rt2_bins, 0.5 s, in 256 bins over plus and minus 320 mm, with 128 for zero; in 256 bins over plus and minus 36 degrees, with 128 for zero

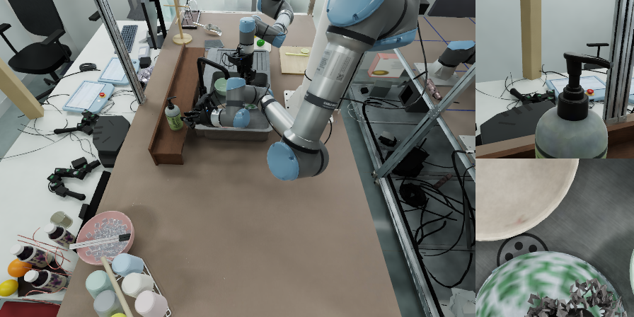R 369 -50 128, 0 13 -99, 65 -75 -10, 56. L 646 317 204, 87 -35 -34, -37 -93 0, 29. Camera 378 1117 1003, 2 -58 -81, -100 -4 1

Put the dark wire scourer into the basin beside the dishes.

0 110 176 137 140 139 101 209 128 128 128 128 128 128 168
